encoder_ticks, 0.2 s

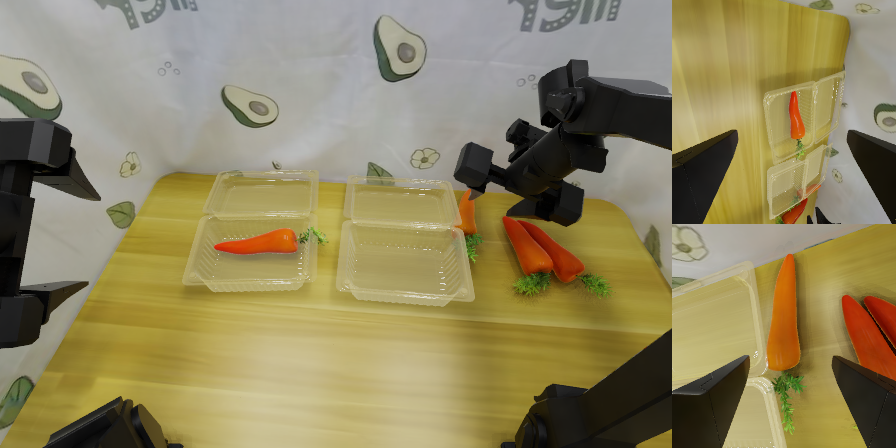R joints -9 95 69 -46 -11 13, 361 -253 96, 33 14 -93, -31 -92 -25, 65. L joints 33 54 69 -82 22 -57, 181 268 237, 51 -12 -85, 85 -5 52, 86. Camera -48 6 530, 64 0 -76, 0 -100 0
1948,3125,2832,1519,1921,2201,65,2419,2658,2832,1114,2298,1395,86

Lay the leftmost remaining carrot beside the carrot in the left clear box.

1953,3128,2830,1529,1927,2208,51,2419,2658,2832,1114,2298,1395,86
